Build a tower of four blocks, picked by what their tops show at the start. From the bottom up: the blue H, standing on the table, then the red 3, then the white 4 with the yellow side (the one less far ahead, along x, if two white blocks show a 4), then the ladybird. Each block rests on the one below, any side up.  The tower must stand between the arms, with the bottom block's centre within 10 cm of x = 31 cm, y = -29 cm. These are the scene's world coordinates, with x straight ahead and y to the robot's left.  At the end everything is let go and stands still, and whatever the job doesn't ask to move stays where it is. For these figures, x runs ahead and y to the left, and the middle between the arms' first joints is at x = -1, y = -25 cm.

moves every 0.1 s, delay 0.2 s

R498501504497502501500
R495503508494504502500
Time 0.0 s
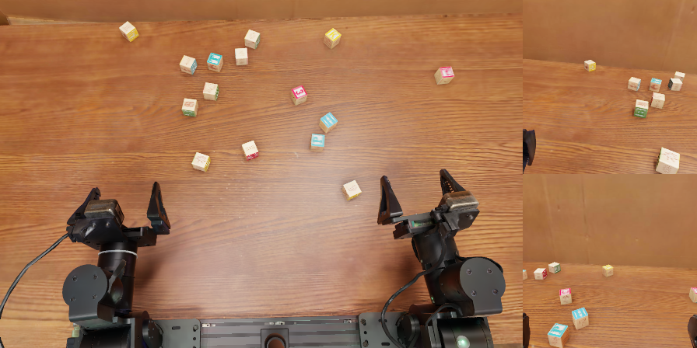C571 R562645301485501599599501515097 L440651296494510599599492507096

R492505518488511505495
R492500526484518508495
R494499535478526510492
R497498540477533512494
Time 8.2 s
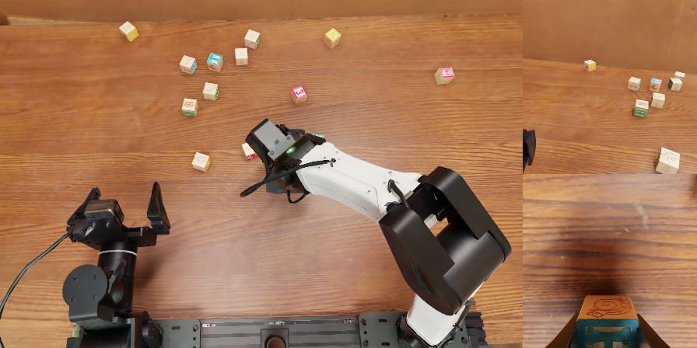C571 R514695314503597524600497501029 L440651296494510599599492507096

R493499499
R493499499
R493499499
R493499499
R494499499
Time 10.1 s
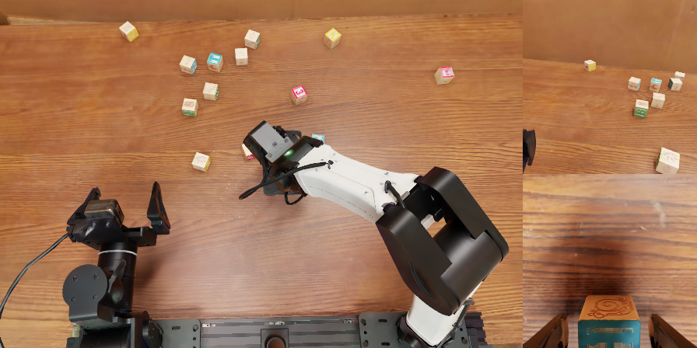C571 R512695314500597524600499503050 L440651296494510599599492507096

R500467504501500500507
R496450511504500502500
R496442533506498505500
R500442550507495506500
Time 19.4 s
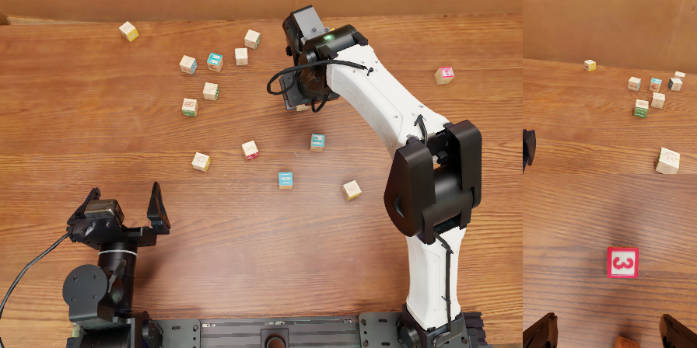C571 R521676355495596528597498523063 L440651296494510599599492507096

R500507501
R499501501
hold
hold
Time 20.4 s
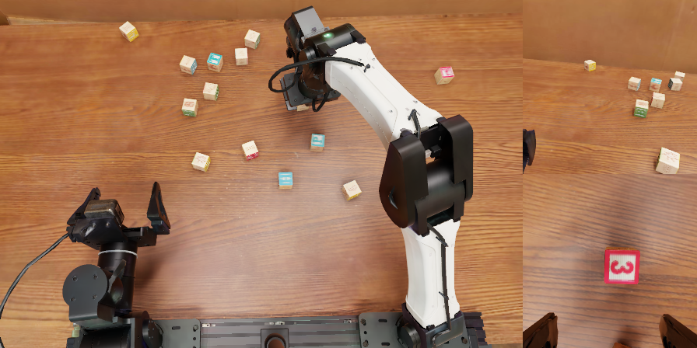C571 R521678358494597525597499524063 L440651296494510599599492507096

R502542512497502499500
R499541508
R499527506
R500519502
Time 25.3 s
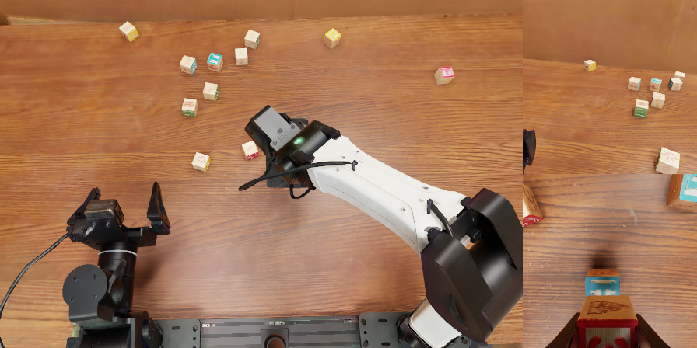C571 R513679313501597525600499502029 L440651296494510599599492507096

hold
R498503502
R497506503
R496512504499499500490
R497518504
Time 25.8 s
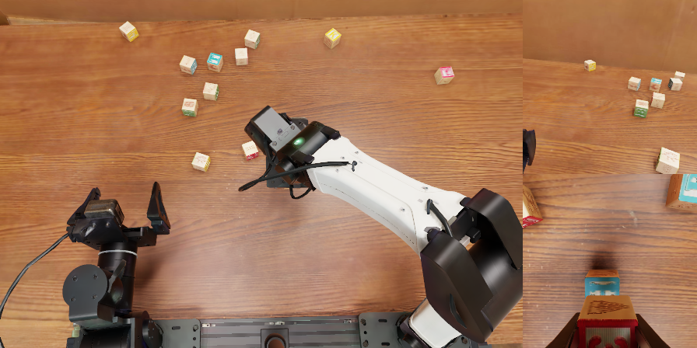C571 R513679313500597526600499502029 L440651296494510599599492507096

R499522502498499498490
R502526498496499497490
R504524497496499496490
R503521497496499497490
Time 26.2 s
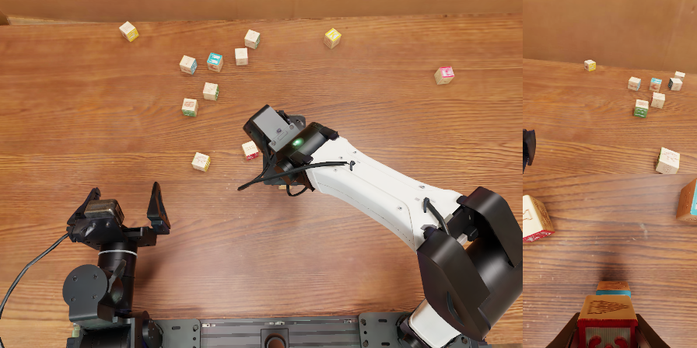C571 R511681315498596528600502502029 L440651296494510599599492507096

R503517498496499497490
R503515497496499497490
R503514498496499497490
R503514498496499497490
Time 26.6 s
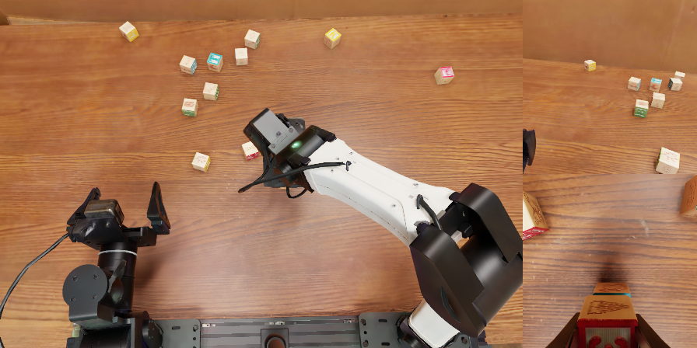C571 R511683315498596528600501502029 L440651296494510599599492507096

R502514498497499497490
R502511498497499498490
R501505499
R500502500
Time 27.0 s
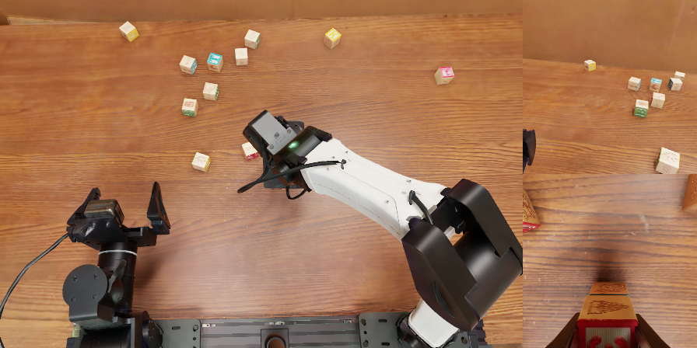C571 R512686314500597525600499503029 L440651296494510599599492507096

hold
hold
hold
R499500500500500500521
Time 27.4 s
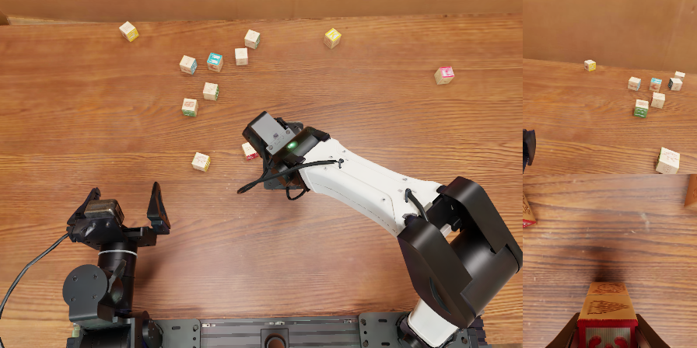C571 R512686314501597525600498503029 L440651296494510599599492507096

R499500500500500500521
R499500500500500500514
hold
hold
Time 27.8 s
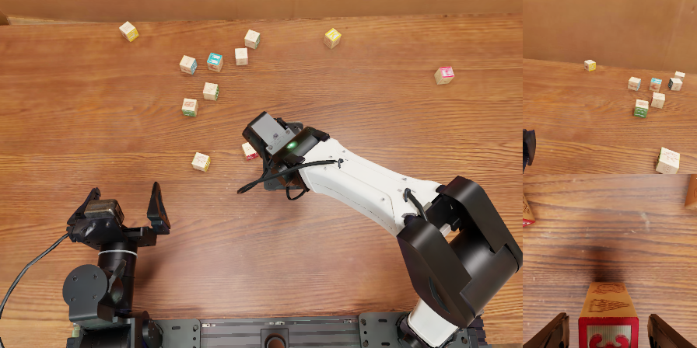C571 R512686314501597525600498504049 L440651296494510599599492507096

hold
R500492500500500500514
R500484500500500500514
R498466502501500501507
R495449505503500503500
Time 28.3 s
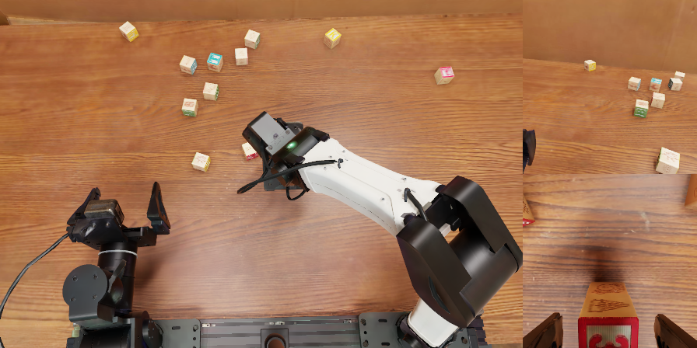C571 R513686313502597523600497504063 L440651296494510599599492507096

R503444505505498504500
R512444503506496506500
R534458497505489505500
R553473493504484505500
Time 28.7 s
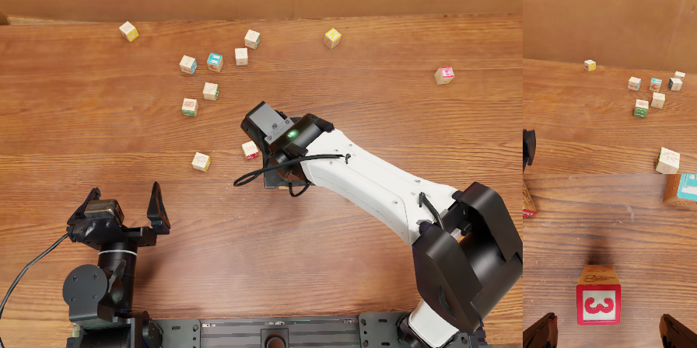C571 R516674312502598522600496506063 L440651296494510599599492507096

R569494484502477502500
R569508481501471501500
R556518483501471501500
R542523486501473501500
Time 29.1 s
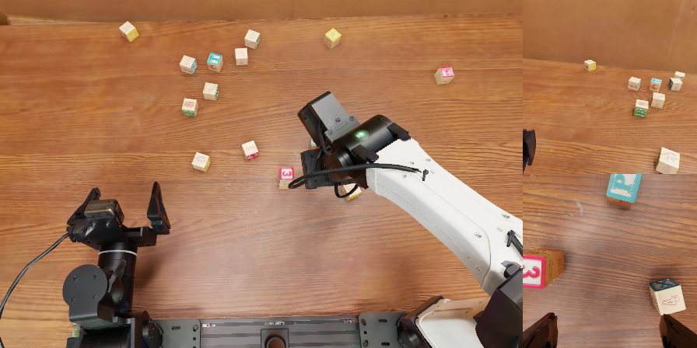C571 R539673309497597523598498521063 L440651296494510599599492507096

R522520490501479501500
R511515492501484501500
R502505496502490502500
R500500497502494502500
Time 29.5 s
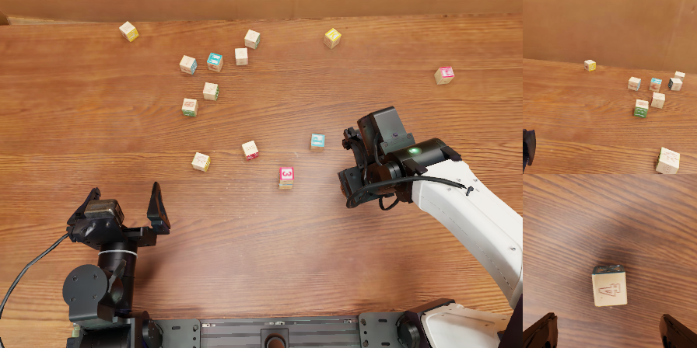C571 R548680307493598521593499537063 L440651296494510599599492507096

R499497498502497502500
R499497498502498502500
R500497498
R500497498
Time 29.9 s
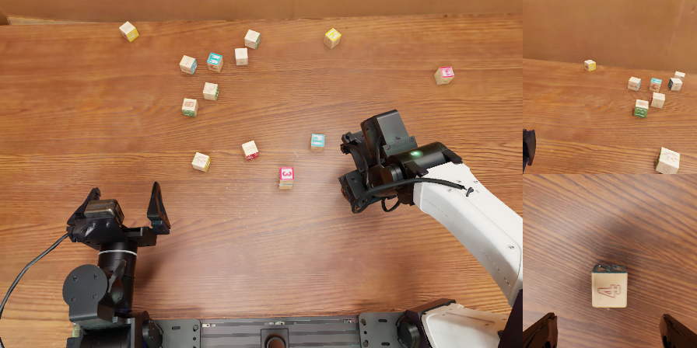C571 R548681306492598520591499541063 L440651296494510599599492507096

R500496499
R499496500
hold
hold
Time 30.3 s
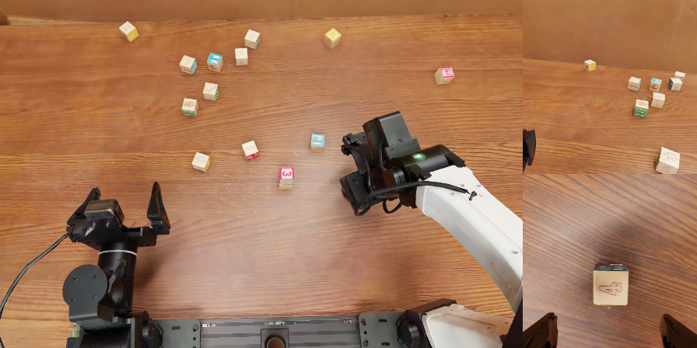C571 R548680306490597522591500542063 L440651296494510599599492507096

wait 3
R501506502
R502512503
R502524503499501500500
R501535502497501499500
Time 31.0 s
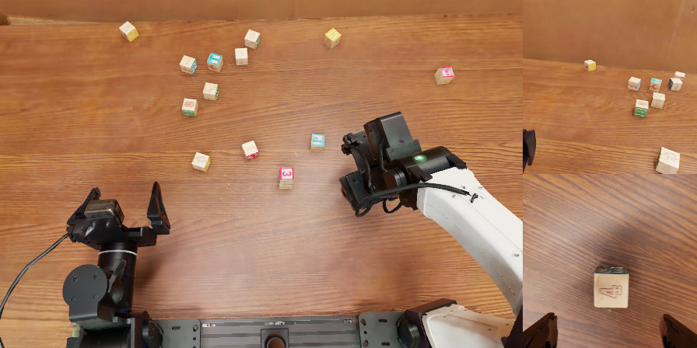C571 R548680307490596524591499541063 L440651296494510599599492507096

R501539499495501499500
R501537497494501498500
R501526497496501499500
R501520497496501499500
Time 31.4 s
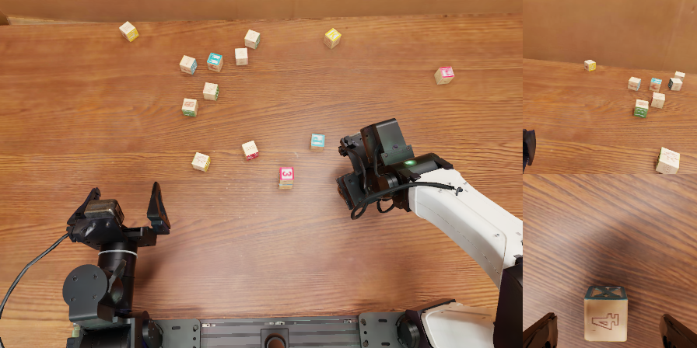C571 R548690309489596525591499541063 L440651296494510599599492507096

R501514496496501499500
R501511496496501499500
R501509496497501499500
R501509496497501499500
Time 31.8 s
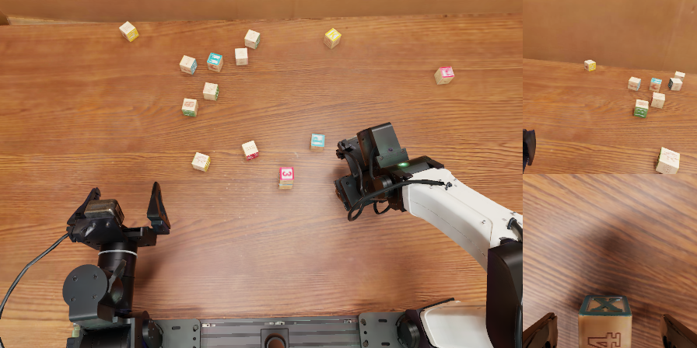C571 R548692309489596525591500541063 L440651296494510599599492507096

R501508496497501499500
R501508497497501499500
R501506498497501499500
R500504499
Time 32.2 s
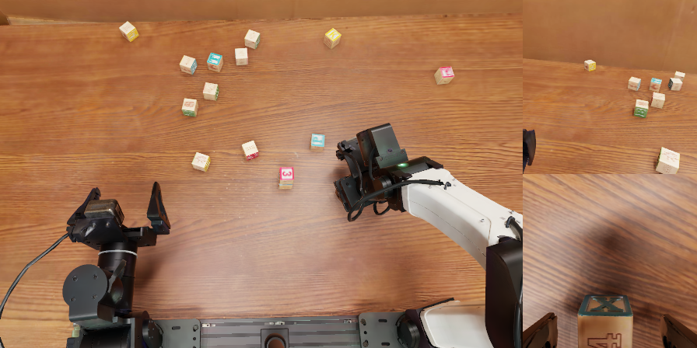C571 R548694308490597523591500541063 L440651296494510599599492507096

hold
hold
hold
hold
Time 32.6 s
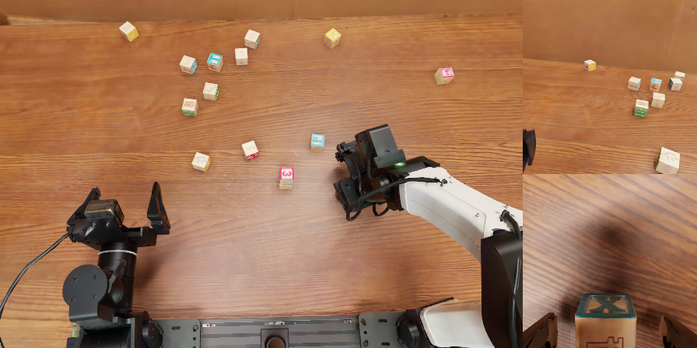C571 R548695308490597522591500540063 L440651296494510599599492507096

hold
R500498501
R500498501
R500498502
R499498502
R499498502
R499498502501500500460
R500498502501500500460
R500499501501500500476
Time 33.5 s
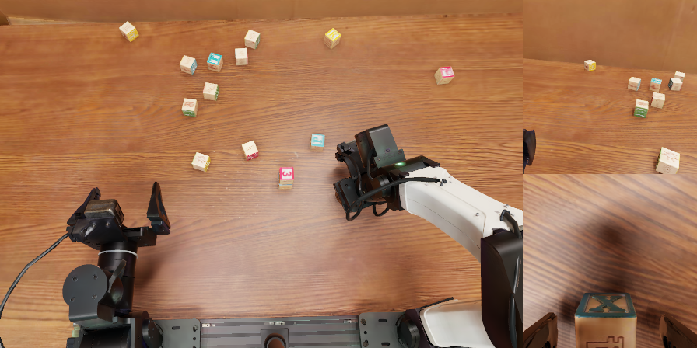C571 R548695308490597522592500540043 L440651296494510599599492507096

R500499501501500500490
R500499501501500500490
R500499501500500500490
R500492501
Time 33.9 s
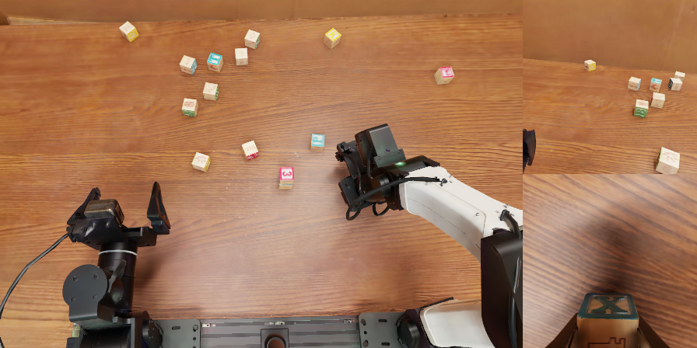C571 R548695308490597522592500540029 L440651296494510599599492507096

R500484501
R495465502501502500490
R488446505503504501490
R471440512506510502490
R458444515507516501490
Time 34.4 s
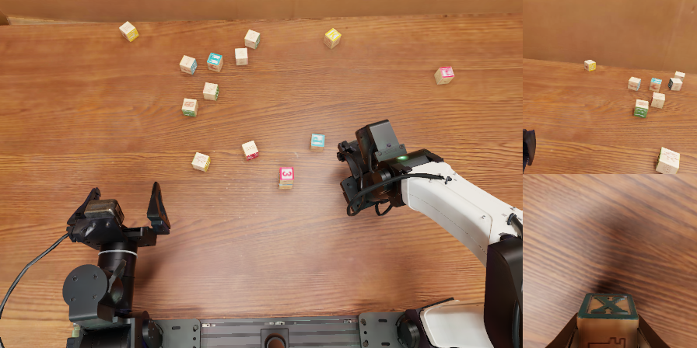C571 R547687306492598516592501539029 L440651296494510599599492507096

R444462512505523501490
R437477511503529500490
R442494510501529499490
R451504508500528499490
